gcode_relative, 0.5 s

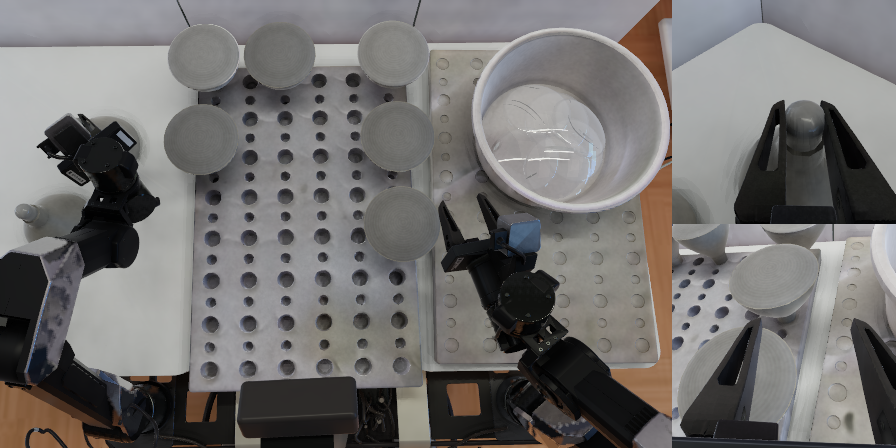R 285 -192 189, 93 24 -29, 19 -96 -20, 56. L 443 386 117, 75 62 -24, 64 -77 2, 23. Camera 126 -9 868, 20 -1 -98, -2 -100 1

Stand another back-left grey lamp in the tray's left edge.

T1 G91 G1 X2.5 Y14.8 Z0.9 A4.4 B0.6 C1.5 S49.7
T2 G91 G1 X-3.5 Y-10.8 Z51.6 A-5.0 B-2.5 C1.2 S0.0
